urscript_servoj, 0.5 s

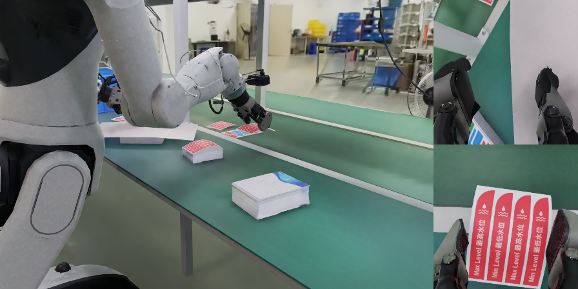R joints -64 -92 65 -84 -94 23 64, 540 -92 81, 66 -3 -75, 3 -100 6, 79. L joints 129 -43 -85 -119 104 7 -3, 320 275 104, 86 -29 -42, -51 -55 -66, 58. Camera -267 -864 370, 60 73 -31, 77 -64 0
servoj([-1.1144, -1.6007, 1.1333, -1.4742, -1.6434, 0.4062, 1.1114]) # right
rq_move(87) # right
servoj([2.2518, -0.7479, -1.4798, -2.0826, 1.8160, 0.1294, -0.0507]) # left
rq_move(131) # left

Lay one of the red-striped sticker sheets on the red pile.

servoj([-1.2318, -1.5994, 1.0796, -1.6204, -1.7211, 0.4751, 1.1663]) # right
rq_move(101) # right
servoj([1.9094, -0.9594, -1.3358, -2.0723, 1.6898, 0.0278, -0.4079]) # left
rq_move(107) # left
